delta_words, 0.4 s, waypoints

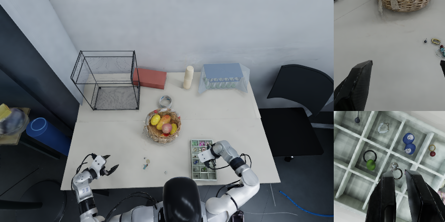R 220 997 237, -35 92 -17, -39 3 92, 10. L -257 912 215, 58 50 64, 74 -1 -67, 63. Camera 1056, 1 88 48, 100 -1 0

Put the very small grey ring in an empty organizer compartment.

R right 8 down 17 away 3 tipaway 1 close 10 L right 0 tipaway 0 open 1
